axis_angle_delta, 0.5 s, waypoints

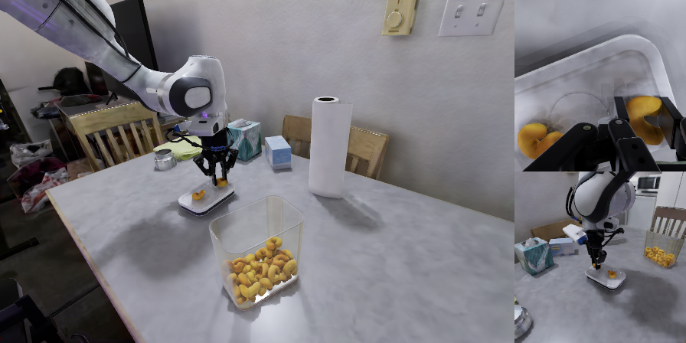R 691 133 53, -1 0 -100, 96 -27 -1, 30. Camera 289 -425 440, 63 61 -48, 68 -73 -5

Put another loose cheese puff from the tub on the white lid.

position: -0.2 -0.1 0.2; rotation: -0.79 0.50 -0.37 0.2; gripper: 3.0
